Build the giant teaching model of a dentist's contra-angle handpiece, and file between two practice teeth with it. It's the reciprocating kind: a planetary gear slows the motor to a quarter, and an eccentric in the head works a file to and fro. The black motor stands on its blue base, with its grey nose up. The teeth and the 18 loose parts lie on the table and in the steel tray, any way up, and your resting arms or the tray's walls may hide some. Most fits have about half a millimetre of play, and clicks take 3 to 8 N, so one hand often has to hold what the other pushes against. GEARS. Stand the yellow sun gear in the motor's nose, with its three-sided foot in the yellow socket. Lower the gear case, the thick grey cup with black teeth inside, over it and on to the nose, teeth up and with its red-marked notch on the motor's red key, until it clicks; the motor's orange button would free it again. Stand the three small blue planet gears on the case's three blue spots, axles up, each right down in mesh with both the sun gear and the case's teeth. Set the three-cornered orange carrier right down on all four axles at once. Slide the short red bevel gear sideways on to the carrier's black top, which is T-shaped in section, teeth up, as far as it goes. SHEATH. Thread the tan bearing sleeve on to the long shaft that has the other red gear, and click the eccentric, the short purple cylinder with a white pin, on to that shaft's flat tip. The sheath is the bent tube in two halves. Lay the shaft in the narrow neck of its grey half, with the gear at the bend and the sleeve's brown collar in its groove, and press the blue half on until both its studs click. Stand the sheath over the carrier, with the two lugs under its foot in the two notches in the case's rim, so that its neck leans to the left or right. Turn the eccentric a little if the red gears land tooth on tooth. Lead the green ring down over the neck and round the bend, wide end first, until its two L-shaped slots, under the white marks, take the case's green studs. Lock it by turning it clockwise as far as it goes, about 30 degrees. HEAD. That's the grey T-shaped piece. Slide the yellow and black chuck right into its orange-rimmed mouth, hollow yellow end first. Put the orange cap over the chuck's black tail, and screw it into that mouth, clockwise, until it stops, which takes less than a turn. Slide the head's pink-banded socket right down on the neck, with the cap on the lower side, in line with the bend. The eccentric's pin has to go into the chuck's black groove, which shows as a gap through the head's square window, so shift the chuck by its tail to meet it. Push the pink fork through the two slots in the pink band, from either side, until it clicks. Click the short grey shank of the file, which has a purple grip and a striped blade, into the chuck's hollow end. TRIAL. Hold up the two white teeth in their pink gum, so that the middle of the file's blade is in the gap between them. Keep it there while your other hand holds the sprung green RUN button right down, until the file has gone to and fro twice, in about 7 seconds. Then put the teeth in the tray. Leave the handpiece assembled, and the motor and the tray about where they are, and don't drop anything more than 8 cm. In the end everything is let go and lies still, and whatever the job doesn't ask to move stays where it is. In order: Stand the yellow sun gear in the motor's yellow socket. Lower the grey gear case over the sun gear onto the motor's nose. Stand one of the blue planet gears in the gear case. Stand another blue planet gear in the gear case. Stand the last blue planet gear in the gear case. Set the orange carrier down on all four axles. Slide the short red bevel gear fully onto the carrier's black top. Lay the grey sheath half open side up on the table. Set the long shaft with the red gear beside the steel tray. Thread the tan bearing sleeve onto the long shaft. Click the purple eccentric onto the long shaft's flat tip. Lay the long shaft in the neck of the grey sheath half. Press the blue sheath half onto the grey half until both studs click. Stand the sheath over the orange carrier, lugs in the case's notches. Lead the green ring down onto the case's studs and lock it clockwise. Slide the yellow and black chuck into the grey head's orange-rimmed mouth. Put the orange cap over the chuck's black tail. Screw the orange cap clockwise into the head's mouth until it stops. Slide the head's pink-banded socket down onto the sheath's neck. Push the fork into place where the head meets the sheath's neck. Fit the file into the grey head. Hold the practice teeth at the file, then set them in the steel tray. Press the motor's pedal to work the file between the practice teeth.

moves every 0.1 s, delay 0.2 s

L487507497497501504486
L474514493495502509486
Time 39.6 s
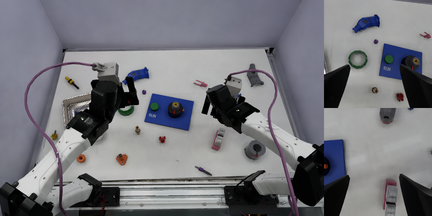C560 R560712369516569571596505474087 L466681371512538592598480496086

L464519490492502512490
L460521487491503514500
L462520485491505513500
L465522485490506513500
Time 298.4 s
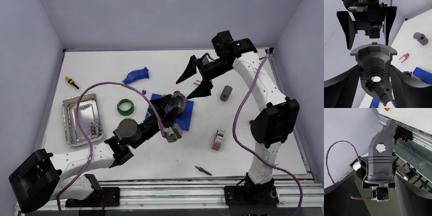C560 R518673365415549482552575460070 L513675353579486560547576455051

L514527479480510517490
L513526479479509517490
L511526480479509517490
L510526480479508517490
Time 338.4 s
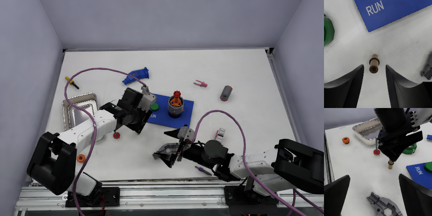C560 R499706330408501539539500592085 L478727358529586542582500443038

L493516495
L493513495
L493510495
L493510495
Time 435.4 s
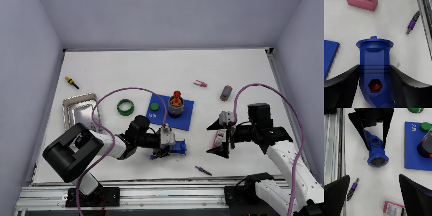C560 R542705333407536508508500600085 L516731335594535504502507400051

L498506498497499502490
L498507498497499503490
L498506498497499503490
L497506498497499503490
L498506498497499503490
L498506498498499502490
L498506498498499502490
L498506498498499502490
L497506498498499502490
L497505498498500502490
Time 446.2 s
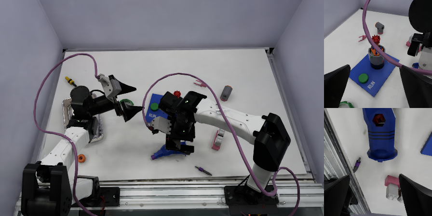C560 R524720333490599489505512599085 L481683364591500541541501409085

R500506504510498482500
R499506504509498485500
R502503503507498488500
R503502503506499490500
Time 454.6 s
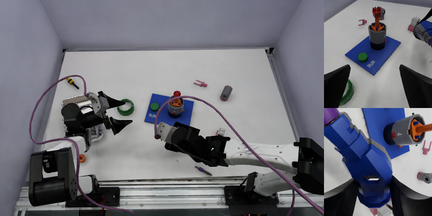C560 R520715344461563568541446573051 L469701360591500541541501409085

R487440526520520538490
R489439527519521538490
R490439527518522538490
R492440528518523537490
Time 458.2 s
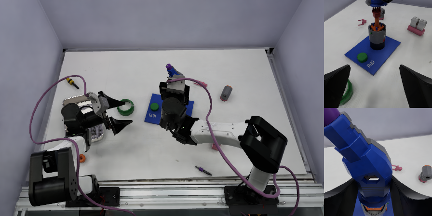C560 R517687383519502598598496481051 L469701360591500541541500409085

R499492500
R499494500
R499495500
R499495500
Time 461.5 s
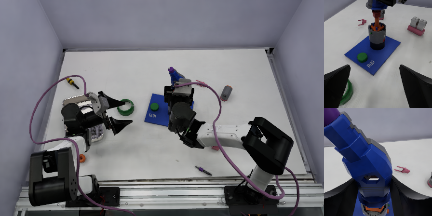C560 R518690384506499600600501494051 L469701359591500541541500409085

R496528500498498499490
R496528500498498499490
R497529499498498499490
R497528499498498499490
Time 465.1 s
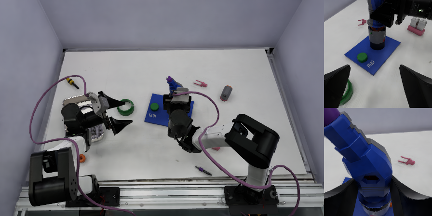C560 R517704384504501600600501496051 L469701359591500541541500409085

R501505500
R501505500
R500506500
R500506500
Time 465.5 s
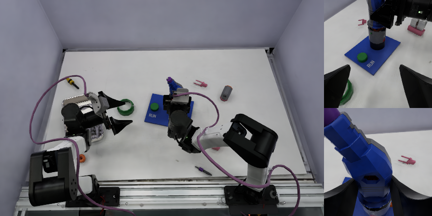C560 R517705384505500600600501495051 L469701359591500541541500409085

R500505500
R501502500
hold
hold
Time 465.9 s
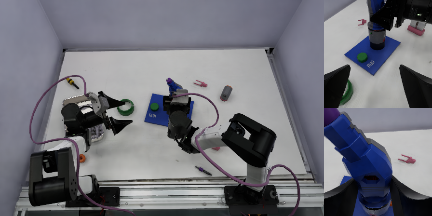C560 R517706384505501600600500495051 L469701359591500541541500409085

hold
R500501500
R500502500
R500504500
R500506500
R500506500
R500504500
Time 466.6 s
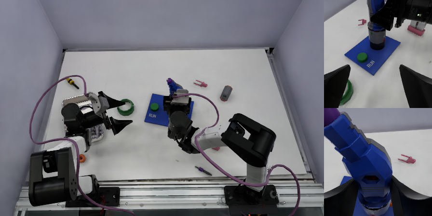C560 R517707384505501600600501495051 L469701359591500541541500409085

R499502499501502500490
R498502498500504500490
R498502498500506500490
R500503500499508499490
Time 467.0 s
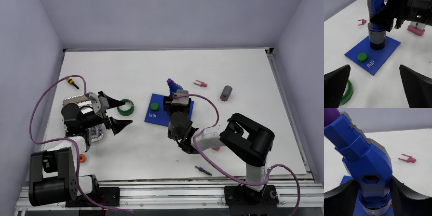C560 R517707384505500600600502495051 L469701359591500541541500409085

R499503499499509498490
R498502498499509498490
R497500497499508498490
R497499497499508498490
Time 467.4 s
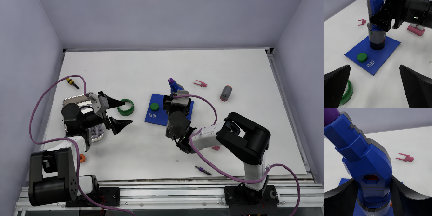C560 R518708384511500599599503489051 L469701359591500541541500409085

R497499497499506498490
R496499497499504498490
R496499497499503498490
R496499497499502498490
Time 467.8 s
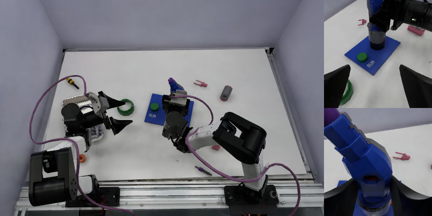C560 R518708384517500598598503483051 L469701359591500541541500409085

R496499498
R496499498
R496500498
R497500498
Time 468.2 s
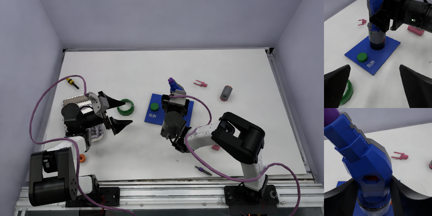C560 R518708384520500598598502480051 L469701359591500541541500409085

R497500498
R497500498
R497500499
R497500499
R497500498
R498500498
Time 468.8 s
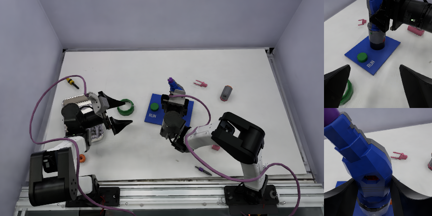C560 R518708384521500598598501479051 L469701359591500541541500409085

R498500498
R498500498
R499500499
R499500499
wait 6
R499502499
R499503499
R499505499
R499506499
R499506499
R499506499
R499506499
R499506499
R499506499
R499506499
R499506499
R499506499
R499506499
R499506499
R499506499
R499506499
R499506499
R499503499
R499500499
R499501500500498500490
R500502501500497500490
R499502500500496500490
R498503498500496499490
R498503498500497500490
R499503498500498499490
R500503498499500499490
R501503498499502499490
R500503499
R500503500499504499490
R500503501
R500503502
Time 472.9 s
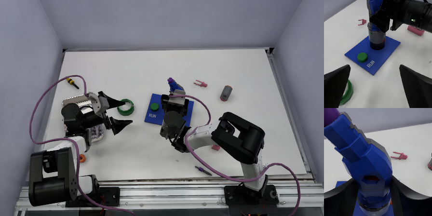C560 R518708384521500598598501479051 L469701359591500541541500409085

R500503502500500499490
R499503502500498499490
R500504501
R501504501
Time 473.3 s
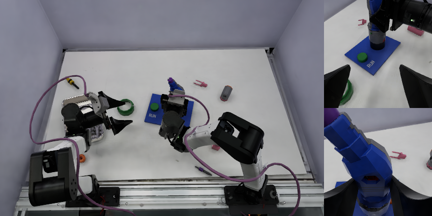C560 R518708384523500597597501477051 L469701359591500541541500409085

R501504501
R501504501
R501504501
R501505501
R501504501
R501504501
R501505501
R501505501
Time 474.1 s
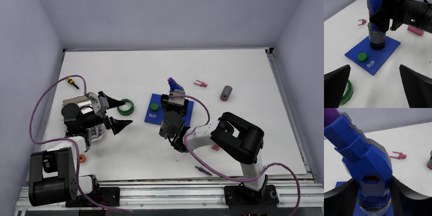C560 R518708384522500597597501478051 L469701359591500541541500409085

R500504501
R501504501
R501505501
R501505501
R500505501
R500505501
R501504501
R501502501
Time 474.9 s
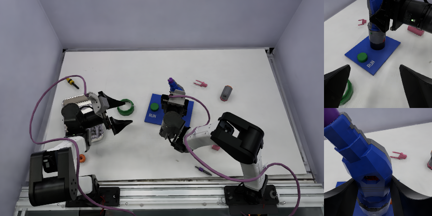C560 R518708384522500598598502478051 L469701359591500541541500409085

R500500500500500500490
R500499500
R500498499499500499490
R499498499
R498498498498499499490
R498498498
R498498498
R498498498
R498497498
R499497498
R499497498
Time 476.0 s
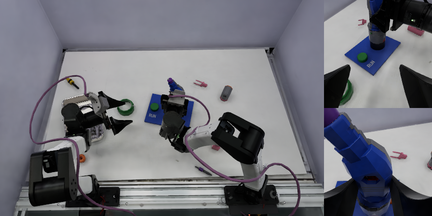C560 R518708384521500598598501479051 L469701359591500541541500409085

R499498498
R499497498
R499497498
R499497498
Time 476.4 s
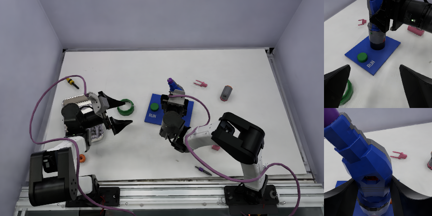C560 R518708384521500598598501479051 L469701359591500541541500409085

R499498499
R499497499
R499497499
R499497499
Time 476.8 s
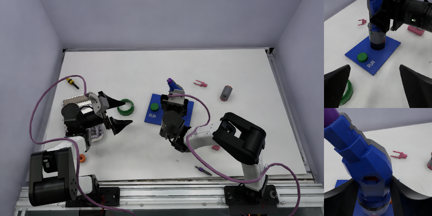C560 R518708384521501598598500479051 L469701359591500541541500409085

R499497499
R499497499
R499497499
R500497499
R500497499
R501496501
R503494502
R503494502
R503494502
R502494501
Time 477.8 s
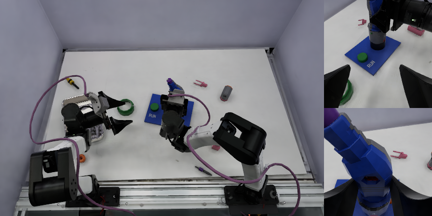C560 R518708384520502598598499480051 L469701359591500541541500409085

R501494499
R501494499500502502490
R501495498499502502490
R501495498499502502490
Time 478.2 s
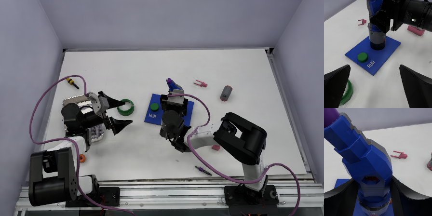C560 R518708384520502598598498480051 L469701359591500541541500409085

R500495498
R500494499
R500494499
R500494499
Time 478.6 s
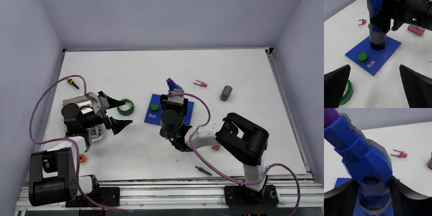C560 R518708383520503598598498481051 L469701359591500541541500409085

R500494499501501502490
R500494499501501502490
R500494499501501502490
R500494499501502502490
R500494499501502502490
R500494499501502502490
R500494499501501502490
R500494499502501502490
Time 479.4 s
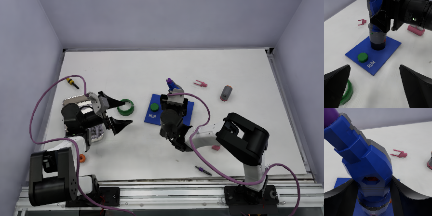C560 R518708383520504598598498480051 L469701359591500541541500409085

R500494499502501502490
R500494499502502502490
R500494499502502503490
R500494499502502503490
R500494499502501503490
R500494499502501502490
R500494499502501502490
R500494499502502502490
R500494499502502503490
R500494499502502503490
R500494499502501503490
R500494499502501502490
R500494499502501502490
R500494499502502502490
R500494499502502503490
R501495499503502502490
R501495499504502502490
R501496499504502502490
R501497500505502502490
R502497500506502503490
R502498500507503503490
R503498500506503503490
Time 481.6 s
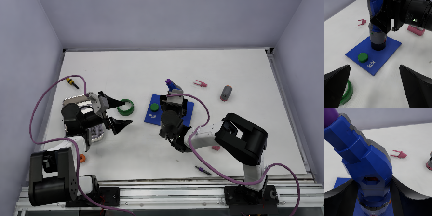C560 R517708383520502598598497480051 L469701359591500541541500409085

R503498501504502503490
R503499501503502503490
R503499501503502503490
R503497501503502503490
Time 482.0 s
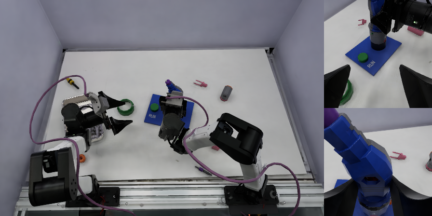C560 R517708382520499598598497480051 L469701359591500541541500409085

R503495501502502503490
R503494501502501503490
R503492501501501503490
R503492501501501503490
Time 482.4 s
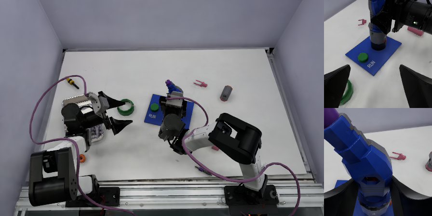C560 R517707382521498598598498479051 L469701359591500541541500409085

R503492502501501503490
R503492501501501503490
R503492501501501503490
R503492502501501503490
R503493501501501503490
R503493501501501503490
R503493501502501503490
R503493501502501502490
R503493501502501502490
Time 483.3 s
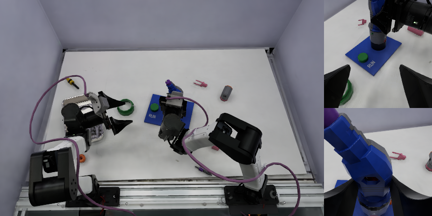C560 R517707382521499598598498479051 L469701359591500541541500409085

R503493501502501503490
R503493501502501503490
R503493501502501503490
R502493502501501503490
R503494502
R505495505
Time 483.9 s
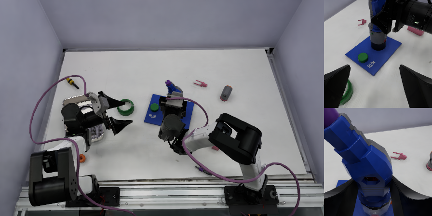C560 R517707382520498598598499480051 L469701359591500541541500409085

R506498506
R505501506
R504502505
R503502504
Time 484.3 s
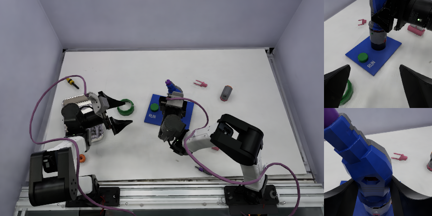C560 R516705381520498598598501480051 L469701359591500541541500409085

R502501503
hold
hold
hold
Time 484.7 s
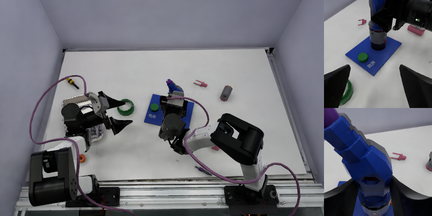C560 R517706382521498598598500479051 L469701359591500541541500409085

hold
R499498500
R499499500499500500490
R499500500498500501490
R500500500497501501490
R500499500496501502490
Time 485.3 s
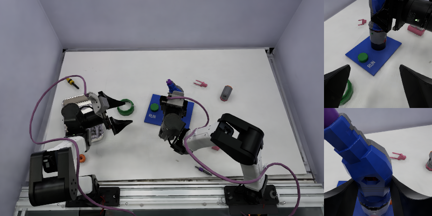C560 R517706382521499598598499479051 L469701359591500541541500409085

R501500500496501502490
R502502500496502501490
R502505500
R501506500
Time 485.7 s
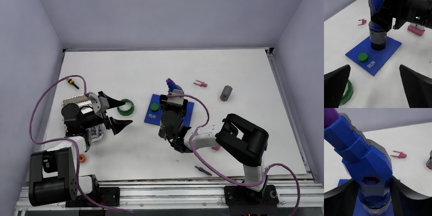C560 R517706382521502598598500479051 L469701359591500541541500409085

R501505500
R501502500
hold
hold
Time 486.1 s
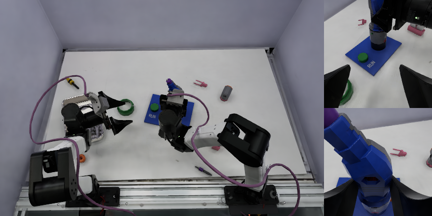C560 R517707382521504598598500479051 L469701359591500541541500409085

hold
hold
hold
R501502500
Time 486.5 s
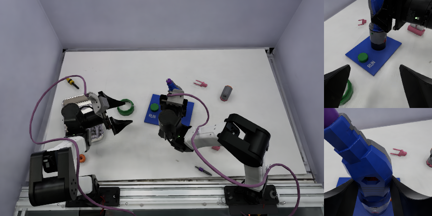C560 R517707382521504598598500479051 L469701359591500541541500409085

R501502500
R501502500
R501502500
R501503500
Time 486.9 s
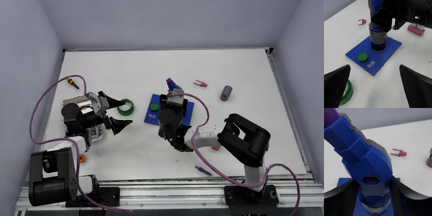C560 R517707382522504598598500478051 L469701359591500541541500409085

R500503500
R500503500
R500504500
R500505500
R500506500
R500507500
R500508500
R500507500
R501507500
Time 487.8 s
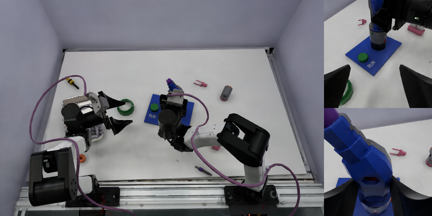C560 R517707382522504597598500478051 L469701359591500541541500409085

R501507500
R500507499
R500507499
R500507499
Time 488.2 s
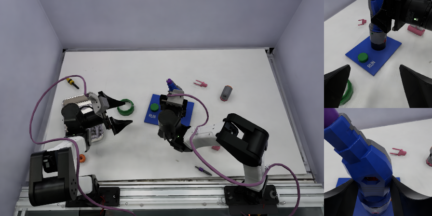C560 R517708382522504597597500477051 L469701359591500541541500409085

R500507499
R500507499
R500507499
R500507499
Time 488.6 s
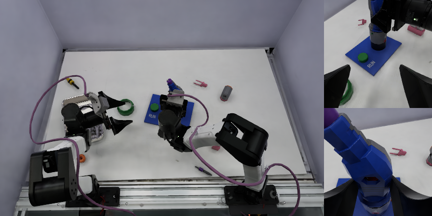C560 R517708382523504597597501477051 L469701359591500541541500409085

R500505499
R501504499
R501504499
R500504499
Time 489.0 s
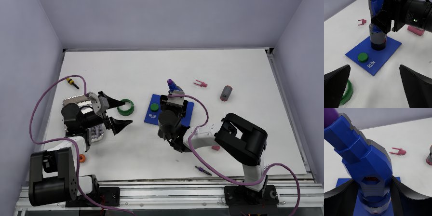C560 R517708382524504597597502476051 L469701359591500541541500409085

R500504499499498498490
R500504499499498497490
R500504500499498497490
R500504500498499497490
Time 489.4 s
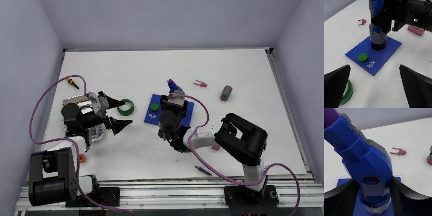C560 R518708382523503597597503477051 L469701359591500541541500409085

R500504500498499498490
R500504500498499498490
R500503500499500498490
R500501500500500500490
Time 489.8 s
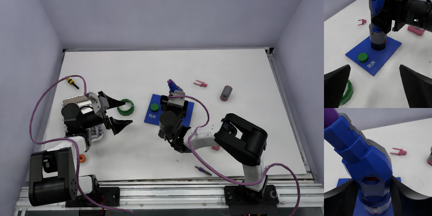C560 R518708382523503597597502477051 L469701359591500541541500409085

R501501500500500500515
R501501500500500500515
R501501500500500500514
R500496501
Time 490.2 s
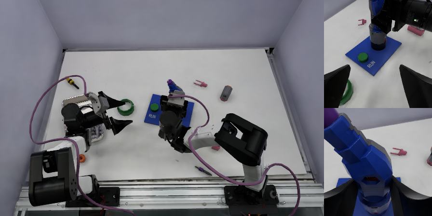C560 R518709382522504598598501478057 L469701359591500541541500409085

R500492502503502504500
R500492502503503504500
R500492502503502504500
R500492501502502503500
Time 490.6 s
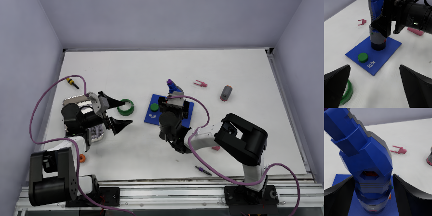C560 R518711381520505598598498480064 L469701359591500541541500409085

R500492501502502503500
R497493492
R495494485
R495496484
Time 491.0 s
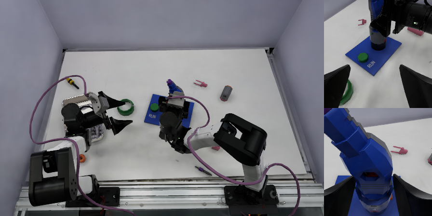C560 R517710382521504598598501479064 L469701359591500541541500409085

R493497480
R494498480
R496499481
R498499482
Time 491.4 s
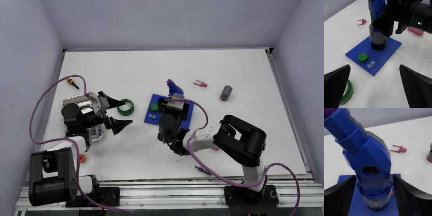C560 R516709379523503597597503477064 L469701359591500541541500409085

R499500483
R500500483
R500500483499499498500
R501500484499498498500
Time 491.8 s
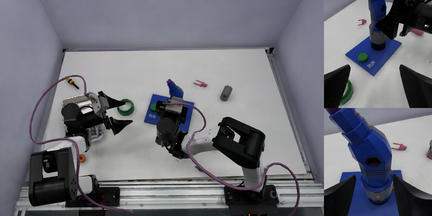C560 R515709375523503597597504477064 L469701359591500541541500409085

R501499487
R502498490
R502495492
R501495492
